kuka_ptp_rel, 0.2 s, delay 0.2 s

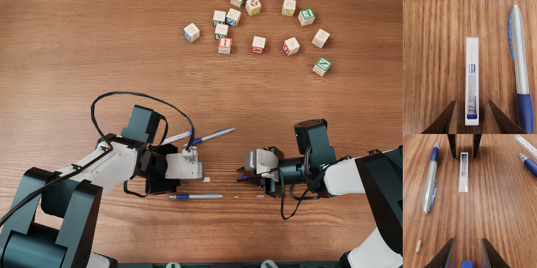R joints 17 104 25 18 -55 -57, 221 -46 23, 3 86 -52, 100 -5 -1, 22. L joints -18 96 38 -25 32 72, 220 91 15, -4 -54 -84, -100 2 4, 25. Camera 30 54 898, 32 -1 -95, -1 -100 0

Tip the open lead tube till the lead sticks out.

R: PTP_REL {A1 0.02, A2 0.26, A3 0.35, A4 -0.37, A5 -0.04, A6 -0.43}
R: GRIP(21.8)
L: PTP_REL {A1 0.08, A2 0.46, A3 -0.22, A4 0.59, A5 0.14, A6 0.15}
L: GRIP(26.2)
